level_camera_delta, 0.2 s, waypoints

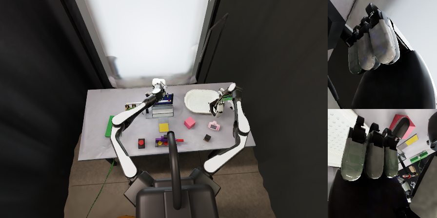R 371 1054 554, -39 50 -77, 23 -76 -61, 27, tips 33 95 72, 37 46 78, 25 72 2, 41 69 -11, 56 66 -23. L -8 1044 733, 50 86 5, -9 -1 100, 15, tips 30 -92 71, 31 -56 78, 11 -76 7, 25 -76 -5, 40 -76 -18. Camera 1219, 1 87 50, 100 -1 0

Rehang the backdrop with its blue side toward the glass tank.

R499506495504495506506t500500500i500501500 L499503499500501501485t500500500
